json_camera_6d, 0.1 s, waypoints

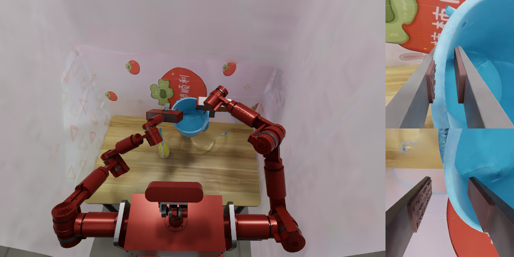R 84 -87 1192, -11 20 97, -99 -7 -10, 38. L -97 -100 1216, 30 -29 91, 95 9 -29, 13. Camera 1264, 2 -56 -83
{"right": {"position": [0.084, -0.087, 1.192], "rotation": [-0.044, 0.977, -0.210, -0.993, -0.066, -0.100], "gripper": 0.038}, "left": {"position": [-0.097, -0.100, 1.216], "rotation": [0.004, -0.954, -0.301, 0.953, 0.095, -0.288], "gripper": 0.013}}

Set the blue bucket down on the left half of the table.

{"right": {"position": [0.083, -0.085, 1.192], "rotation": [-0.042, 0.974, -0.222, -0.993, -0.064, -0.095], "gripper": 0.037}, "left": {"position": [-0.095, -0.103, 1.212], "rotation": [-0.012, -0.953, -0.304, 0.951, 0.083, -0.298], "gripper": 0.000}}
